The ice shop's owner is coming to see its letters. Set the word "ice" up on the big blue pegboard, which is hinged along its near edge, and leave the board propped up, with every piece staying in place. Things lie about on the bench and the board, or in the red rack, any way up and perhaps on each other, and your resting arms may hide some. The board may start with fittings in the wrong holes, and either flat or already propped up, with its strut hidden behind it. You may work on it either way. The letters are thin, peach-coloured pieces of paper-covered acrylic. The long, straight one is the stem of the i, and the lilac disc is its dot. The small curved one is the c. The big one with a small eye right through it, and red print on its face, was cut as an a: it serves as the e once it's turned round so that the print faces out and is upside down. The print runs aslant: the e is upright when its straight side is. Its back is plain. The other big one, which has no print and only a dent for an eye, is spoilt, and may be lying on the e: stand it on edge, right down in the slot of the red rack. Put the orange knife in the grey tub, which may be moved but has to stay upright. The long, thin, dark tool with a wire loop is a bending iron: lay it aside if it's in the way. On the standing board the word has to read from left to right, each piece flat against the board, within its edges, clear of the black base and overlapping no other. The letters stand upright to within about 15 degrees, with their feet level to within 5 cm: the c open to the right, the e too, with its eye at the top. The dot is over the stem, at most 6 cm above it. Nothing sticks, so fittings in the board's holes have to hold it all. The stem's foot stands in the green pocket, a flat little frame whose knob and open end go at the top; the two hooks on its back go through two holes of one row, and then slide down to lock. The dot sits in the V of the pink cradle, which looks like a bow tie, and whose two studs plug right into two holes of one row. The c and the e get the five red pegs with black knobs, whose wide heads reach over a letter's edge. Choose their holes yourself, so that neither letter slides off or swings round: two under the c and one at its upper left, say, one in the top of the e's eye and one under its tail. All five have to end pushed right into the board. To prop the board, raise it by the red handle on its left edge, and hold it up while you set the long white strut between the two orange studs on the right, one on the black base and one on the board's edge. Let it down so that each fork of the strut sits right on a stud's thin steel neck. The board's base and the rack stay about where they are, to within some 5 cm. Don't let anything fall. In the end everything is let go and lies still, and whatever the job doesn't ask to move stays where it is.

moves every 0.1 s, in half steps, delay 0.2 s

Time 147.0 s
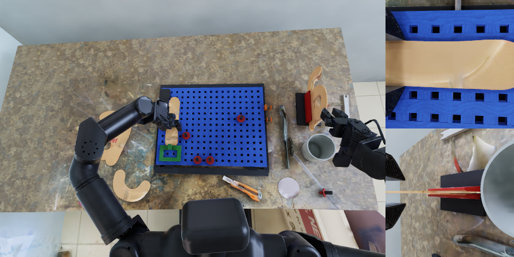C572 R614727339504570571400500506030e629671217 L446774335500600502600500498061e401665281

hold
L497500486
L499498470
L498498462
L498498462
L498500462
L498500462
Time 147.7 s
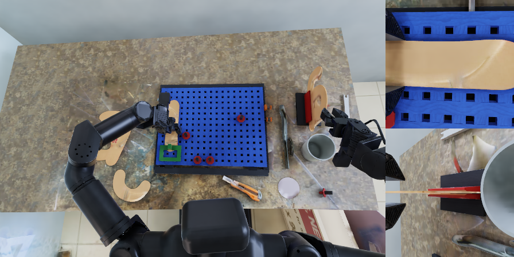C572 R614727339504570571400500506030e629671217 L446774329500600502600500499061e397664278

L498500462
L498500462
L499500476
L500498492
hold
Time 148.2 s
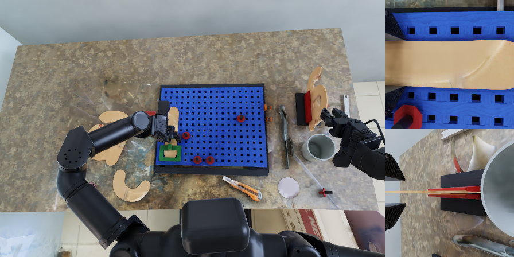C572 R614727339504570571400500506030e629671217 L445774321500600503600500499061e392664274

hold
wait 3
L500500498500500500518
L498502500500500500518
L500502500500500500515
L500502502500500500507
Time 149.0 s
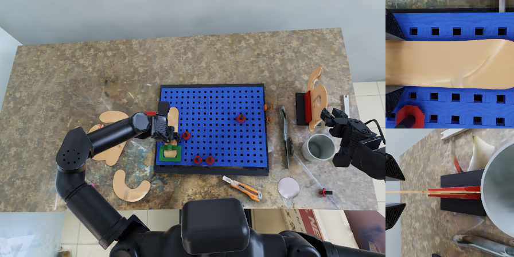C572 R614727339504570571400500506030e629671217 L445773320500600503600500498071e392664274

hold
hold
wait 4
L498476502
L498452502502500502500
L488450511513508511464
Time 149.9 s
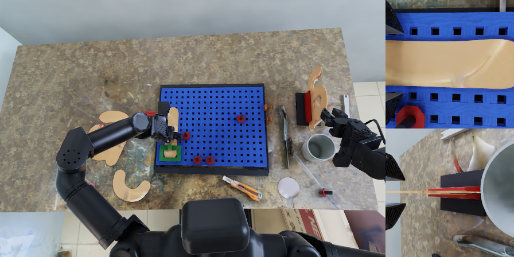C572 R614727339504570571400500506030e629671217 L445773320500600502600500498078e391663273

L483460515521516519464
L481470513525518521471
L478476511523518523489
L478478509523518523500
L478478509523520523500
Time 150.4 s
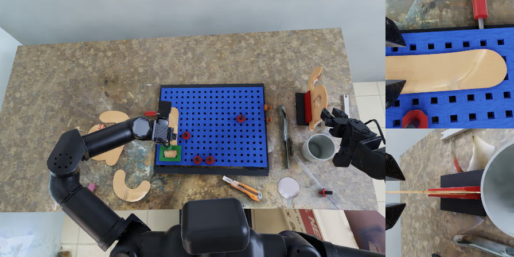C572 R614727339504570571400500506030e629671217 L440764323485597519598517488043e390658271

L474478509525524525500
L469478512529528527500
L464480508531532529500
L462482506531532529500
L458486502531538531500
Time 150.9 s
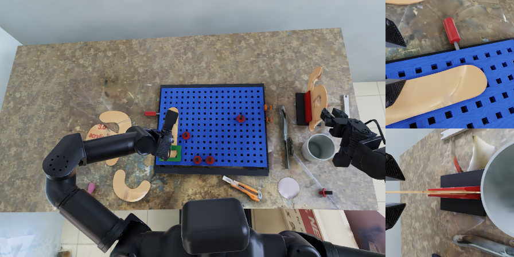C572 R614727339504570571400500506030e629671217 L433758327471583548585545474043e387658268

L452488502532544535500
L448496494530546535500
L446498495530546533500
L443504487524546533500
L439504483521544531500
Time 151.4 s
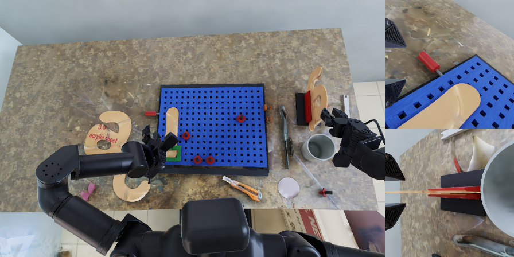C572 R614727339504570571400500506030e629671217 L420754329479551583548579463043e378661256

L437502481519540527500
L453502482511524516500
L451498480513528517500
L439488473515550523500
L403502447507558530500
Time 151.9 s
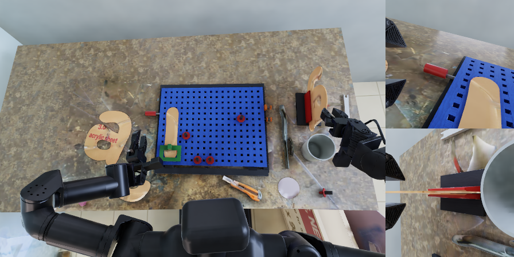C572 R614727339504570571400500506030e629671217 L412754326500536593521591465043e371660243

L387496435502562534500e533416520
L388502421494564534500e525448517
L388502413490562537500
L390502411490560537500
L395506403490560537500
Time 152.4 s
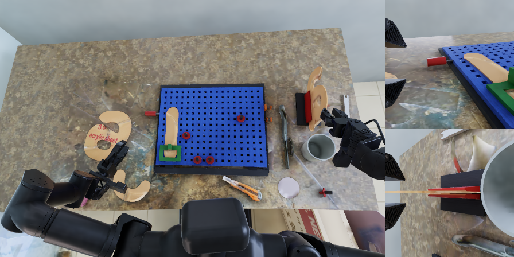C572 R614727339504570571400500506030e629671217 L390755308542541581477591466043e375646245

L397508401490560539500
L399510399492560538500e487518489
L399512399496560536500e479522475
L399510405502558532500
L403512402501560530500
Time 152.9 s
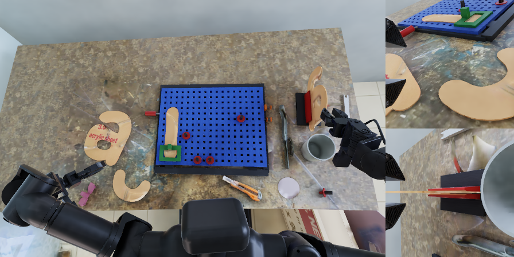C572 R614727339504570571400500506030e629671217 L365756282562563547434574486043e376647247

L407514400501558526500
L411516400503556524500e472542457
L417518404503552522500e472544451
L424514416505550518500
L456508450502528510500
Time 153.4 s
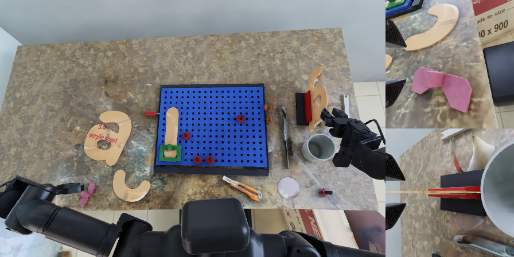C572 R614727339504570571400500506030e629671217 L342759258562577515422556528043e370656241

L485506481500506502500
hold
hold
hold
hold
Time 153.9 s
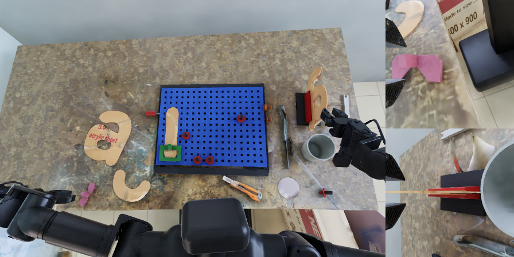C572 R614727339504570571400500506030e629671217 L336760252559580508424553538043e368661237

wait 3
L522522507
L545542512
L547540510
L532530506
L520522503
L514516503
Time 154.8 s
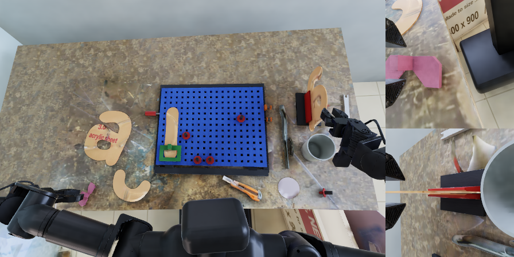C572 R614727339504570571400500506030e629671217 L343768253560580508424553538043e369660238

L508508502500500500460
L502502502500498500460
L500500500500500500467
L500500500500500500479
L500500500500500500479
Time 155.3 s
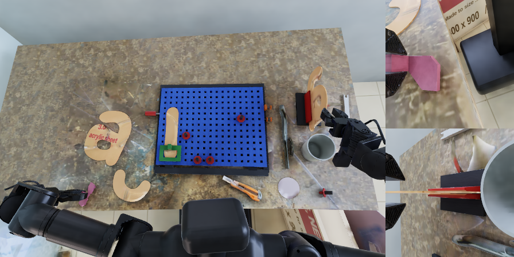C572 R614727339504570571400500506030e629671217 L345770254560580509424553537022e369659239

L500500500500500500479
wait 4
L500470502
L500440504
L520422535514506491490
L543418564527510483490
L566432587539512474490
L577442600545514472490
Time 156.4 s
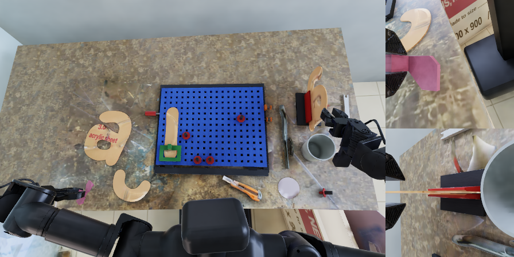C572 R614727339504570571400500506030e629671217 L350757259566574512429555544022e370655239

L587460610549516472490
L589470610549518474490e482532467
L593482608543520478490e483544475
L591484614541518482490
L589488614536522490490
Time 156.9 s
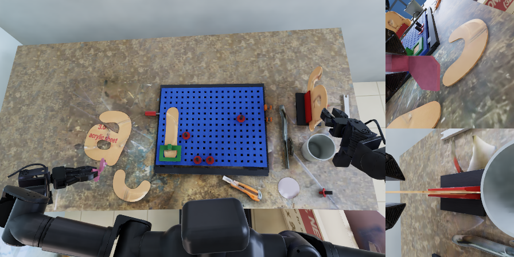C572 R614727339504570571400500506030e629671217 L371748284583550524451546574022e369657235

L589496608530522495490
L589498608522522503490
L591504602516524507490
L593506600513526515490
L595512598509526522490
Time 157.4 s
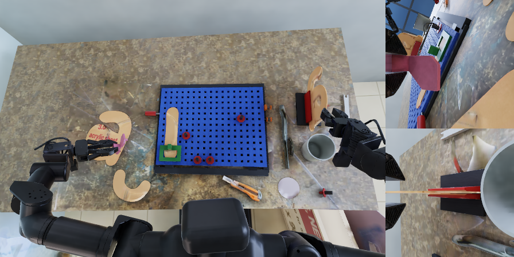C572 R614727339504570571400500506030e629671217 L393745312588543519468526591022e370665243

L595510598507526528490
L597506602508526532490
L597508602506526536490
L597512602506526538490
L595520594506524540490
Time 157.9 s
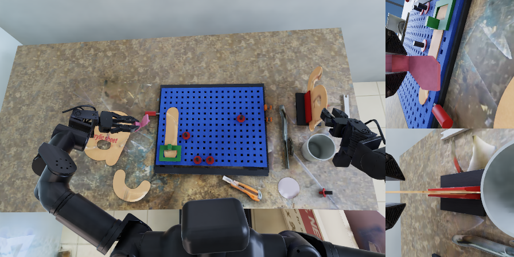C572 R614727339504570571400500506030e629671217 L415747338578563505483513598022e385660266

L592526586506520540490
L580530572506516536490
L573532563506516534490
L560536551503512530490
L556536545505510528490
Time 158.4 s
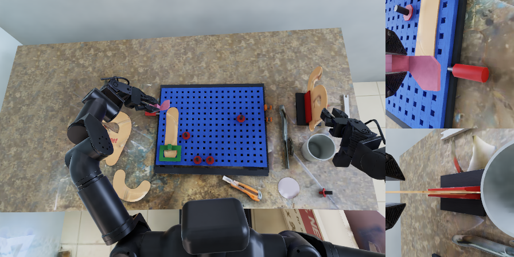C572 R614727339504570571400500506030e629671217 L435753358554584499495505600022e409659284

L552538540505508526490
L550538538505510526490e563536521
L531538525503506518490e537540512
L525534511
L506522502
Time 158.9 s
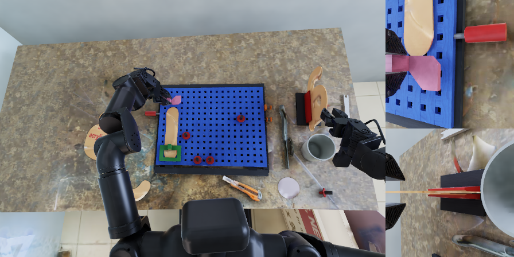C572 R614727339504570571400500506030e629671217 L446761368534594499502500600022e424664290

L502510500
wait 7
L502500500
L504502500
L504502500
L502504500
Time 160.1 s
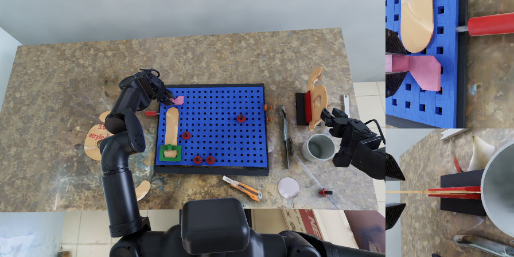C572 R614727339504570571400500506030e629671217 L447764369534594500501500600022e426668291

L502506500
L502506498
L502506498e490510498
L500506498e488512499
L504504500
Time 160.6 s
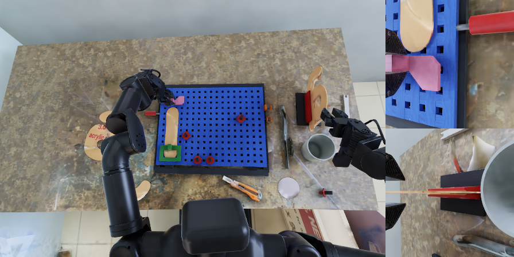C572 R614727339504570571400500506030e629671217 L447765369533594499502500600022e426669291

L500504500
hold
L502504498
L502506498
L502508498
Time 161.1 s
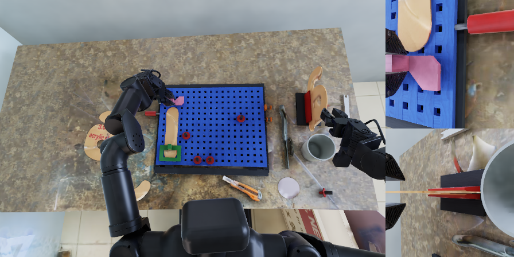C572 R614727339504570571400500506030e629671217 L447766369534594500501500600022e425670291

L502508498
L500500500
L500500500
hold
hold
L502502500
